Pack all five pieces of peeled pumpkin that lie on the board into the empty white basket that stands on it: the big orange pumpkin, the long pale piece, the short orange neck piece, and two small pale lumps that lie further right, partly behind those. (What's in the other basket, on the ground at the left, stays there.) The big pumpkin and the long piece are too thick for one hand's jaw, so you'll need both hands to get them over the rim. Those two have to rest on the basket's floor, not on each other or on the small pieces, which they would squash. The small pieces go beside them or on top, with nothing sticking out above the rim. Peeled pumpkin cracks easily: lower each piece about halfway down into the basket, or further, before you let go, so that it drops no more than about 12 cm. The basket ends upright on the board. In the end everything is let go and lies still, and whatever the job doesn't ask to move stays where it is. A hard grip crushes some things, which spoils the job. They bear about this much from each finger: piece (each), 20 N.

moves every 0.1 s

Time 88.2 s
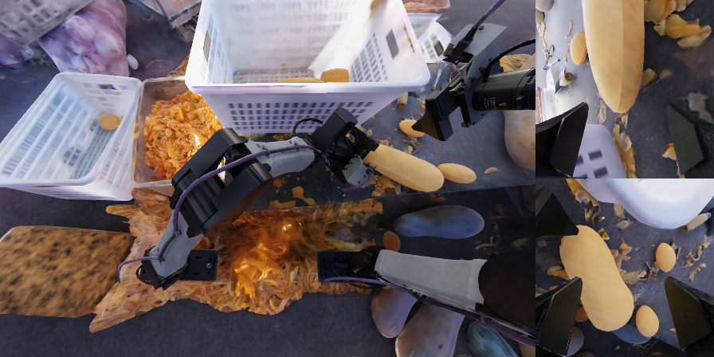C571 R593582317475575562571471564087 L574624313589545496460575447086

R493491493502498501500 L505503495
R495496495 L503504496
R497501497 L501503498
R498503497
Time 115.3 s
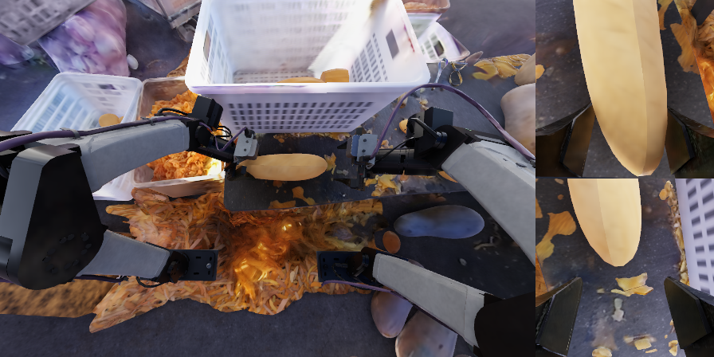C571 R550613298423558528513471595086 L493623302585551487482504402070

R506504504501501495500 L501501494
R504502503501501497500 L501501494
R502501502 L501501494
R500500501 L501501495
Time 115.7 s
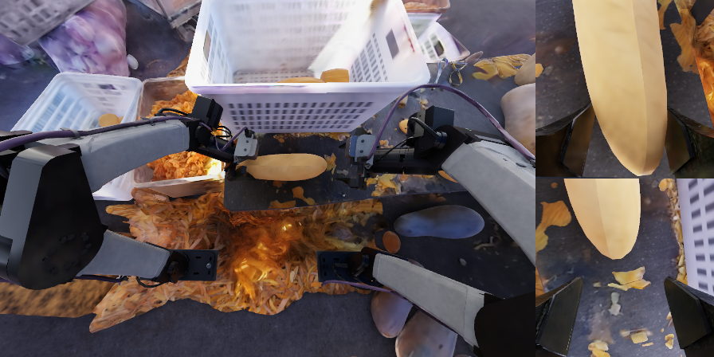C571 R552614299426560529512470595086 L492624301585551487483503402070

L501500495
L501500495
R499499499 L501499496
R499499498 L501498497
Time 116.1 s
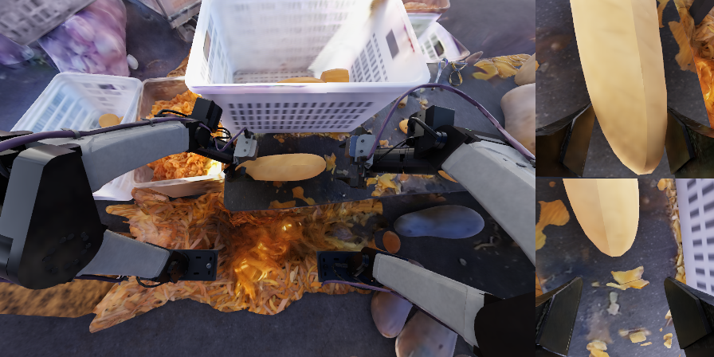C571 R552614300426560529512469594086 L492624301585552487484501401070

R499499498 L502497499
R499499498 L502497499
R499499498 L502497499
R499499498 L502497499
R499499499 L502497499
R499499499 L502497499
R499500499 L502497499
R499500499 L502497499
R495500498498498499500 L498503503502501501500
R491501498496496498500 L493508507503500503500
R484505498494493497500 L491511510505499505500
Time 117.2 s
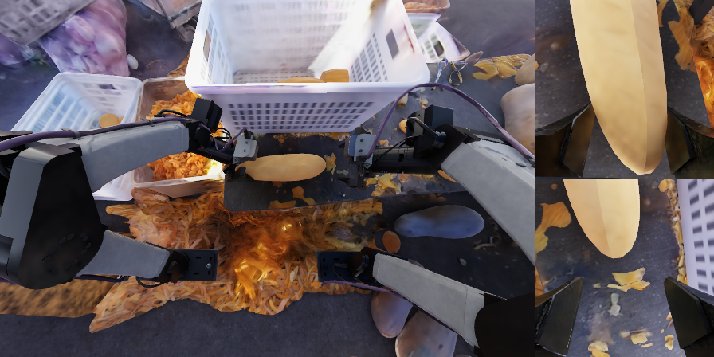C571 R550614299425561528511470595086 L492624301585552486483502401070

R478510499492490495500 L489514514506498507500
R476518499492488497500 L491513512505499506500
R477523500493487498500 L492512511505499506500
R479525501496490499500 L493511510504499505500
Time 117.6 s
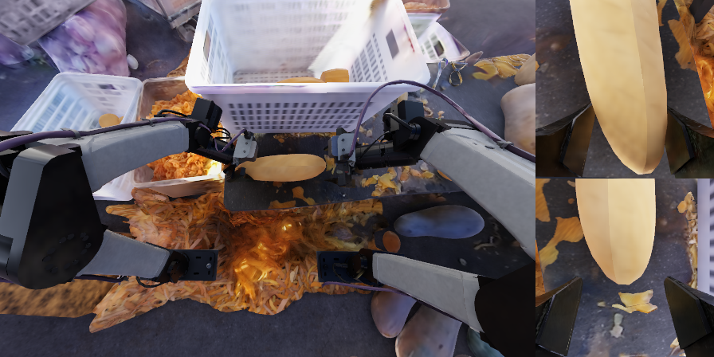C571 R542618299423563514499478598086 L492624301584552486483502402070

R480524504499492499500 L493510509503499505500
R486517506502494499500 L493510509503499505500
R487519505501497500500 L495509507502499504500
R487521502 L496507505502499503500
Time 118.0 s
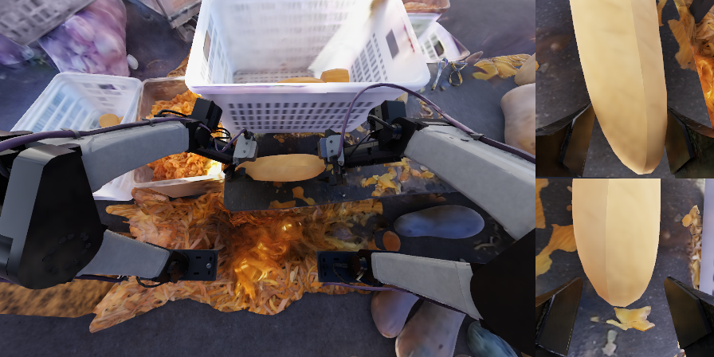C571 R538621301423562511494476597086 L492625301584552486483502402070

R485522501499499501500 L496506504501500502500
R488518500 L496506505
R491517501 L496505504
R491515501 L497505503500500501500
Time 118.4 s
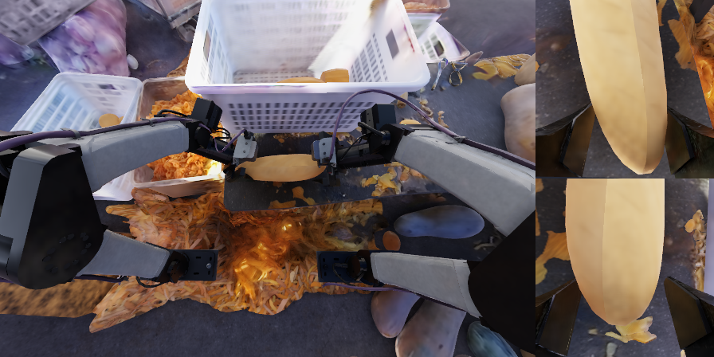C571 R535624301422562511494476597086 L492624301584552486482503402070

R490516499499499501500 L497504502
R489517499 L497503502
R490517499499500502500 L498503501499500500500
R490516499 L498502500
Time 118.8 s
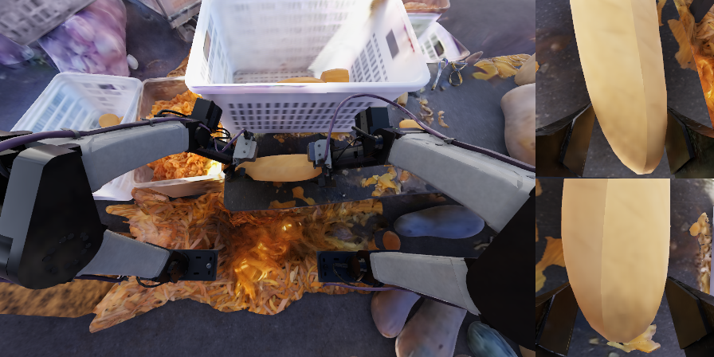C571 R533627301422562511495477597087 L492624301584552486482503402070

R492513499 L498502500
R493510499 L498502501
R494509499 L498502500
R494509499 L498502500
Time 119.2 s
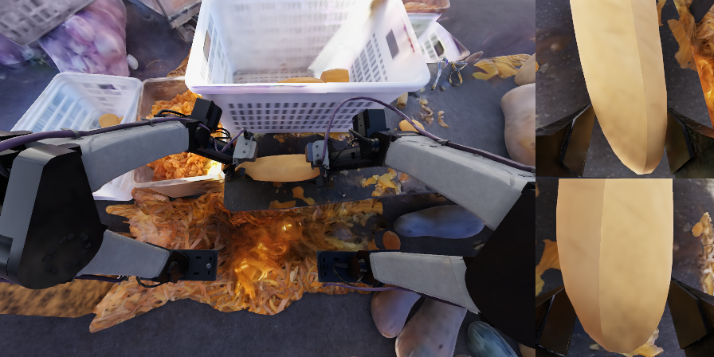C571 R532628301422561511496477597087 L492624301585552486482503402070

R495507499 L498502500
R497503499 L499502501
R499501499 L500502501
L500502501
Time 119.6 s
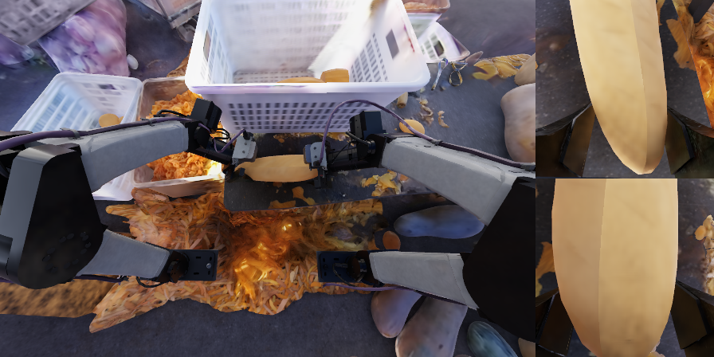C571 R531629301421561510495477597087 L491624300585552486482502402070

L500502501
R498500497 L500502501
R497500496501500499500 L500502501
R497500496501501499494 L500502501
R499498498501501499494 L500502501
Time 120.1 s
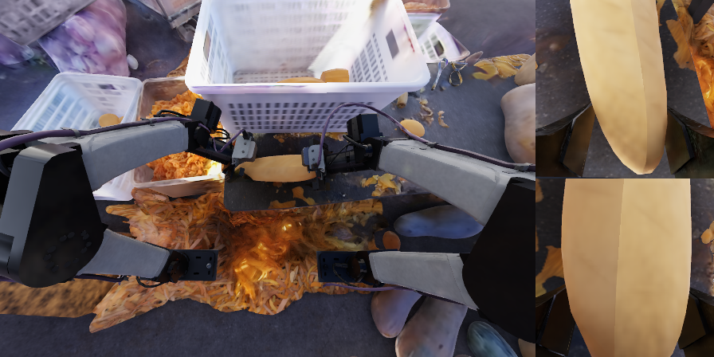C571 R530631300421560510495477597084 L491624300585551486482502402070

R501495501502501499488 L500502501
R501496499502501499488 L499502502
R501496499502501499494 L498504506502499502500
R500496499502501499488 L496507510503498504500
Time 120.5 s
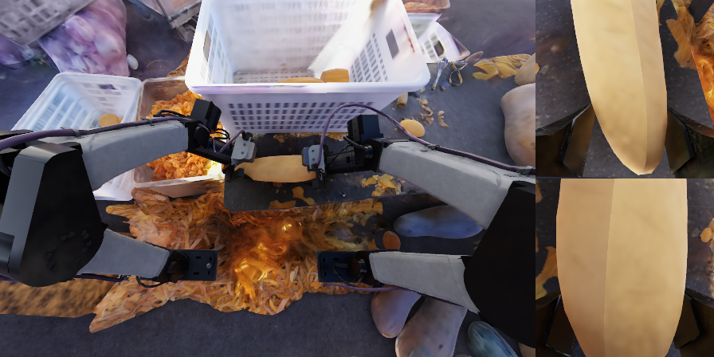C571 R530630300421560510496478597079 L491624301585551486481504402070

R500496500502500499488 L495509514504496506517
R500496501502500499488 L493512518506495507517
R500496501502500499504 L493512519508496508513
R500497501 L493513521513493509500
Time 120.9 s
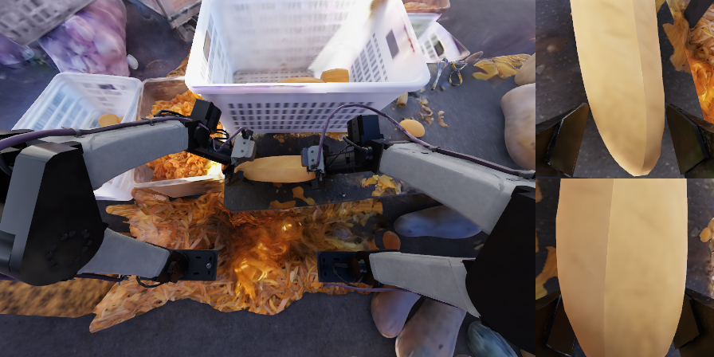C571 R530630300422561511495476597078 L492624300586549485482500402086

R500497501 L494513521516491510500
R500497501 L493514521521487511500
R500498501 L494509525526484512500
R500498501 L494508523525483512500
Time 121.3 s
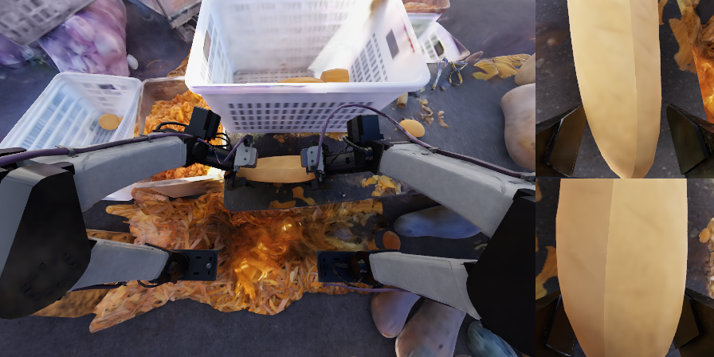C571 R530630300422562511495476597078 L492627298585552494489506401087

R500498501 L495506521521483511500
R500498501 L494505521518484510500
R500498501 L494505518515486509500
R500498501 L494505515513487507500
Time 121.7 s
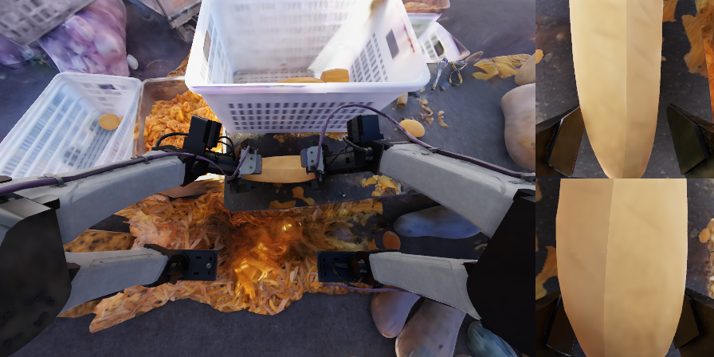C571 R530630300422562511495476597078 L492627298583556505496514401087

R500498501 L494505513512489507500
L494504514511490507500
L493504513509491506500
L493503513509492506500
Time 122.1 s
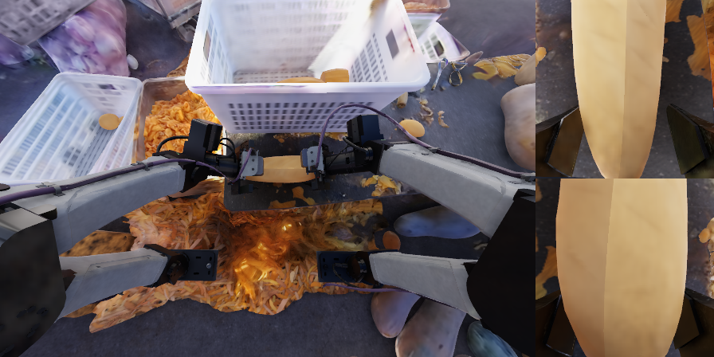C571 R530630300422562511495476597078 L493627298582556508499516401087

R499498501 L493503513509493506500
L493503513509493506500
L493503513510493506500
L492503513509493506500
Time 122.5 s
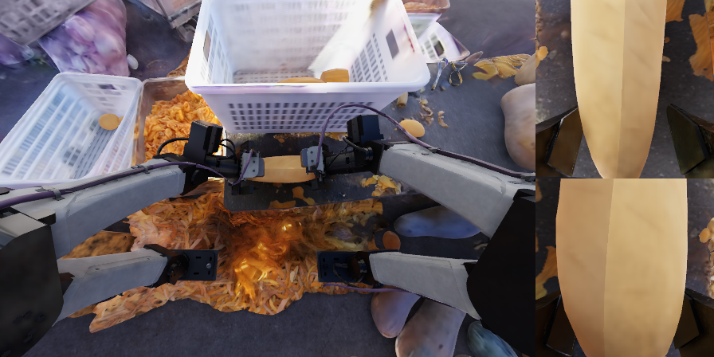C571 R530630300422562511495476597078 L493628298582557511500518402087

L493502513507494505500
L493502513506494505500
L493502513506495504500
L494502512505496504500
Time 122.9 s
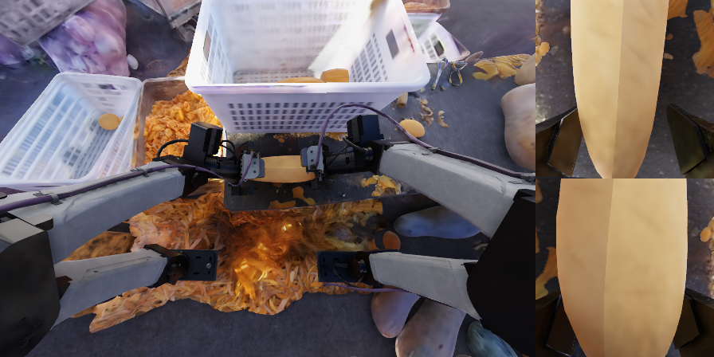C571 R530630299422562511496477597078 L492628298580558513502519402087

L495501510504497503500
R500498501 L497500509504498502500
R500498501 L498498508504499501500
R499498501 L500498507503499500500
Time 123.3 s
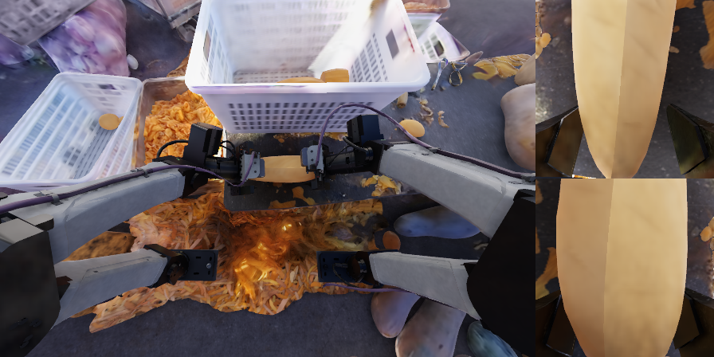C571 R530630299422562511496477597078 L491629299578561516504520402087

R499498501 L501497506503500499500
R499498501 L502496505503501499500
L502496504503501499500
L502497504
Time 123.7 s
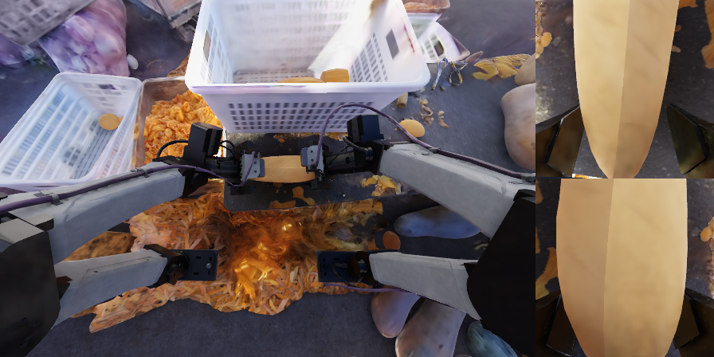C571 R530630299422562511496477597078 L491629300578561517504521402087

L502497503
L502497503
L501498502
L501498501
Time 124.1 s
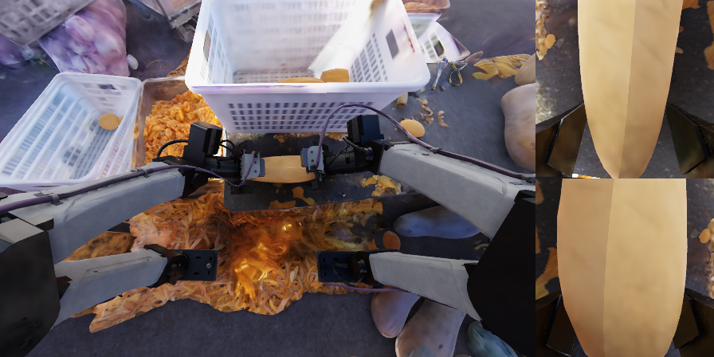C571 R530630299422561511495476597078 L491629300578560517504522403087

hold
L501495511506498500500
L500491521511496501500
L500492521511496501500
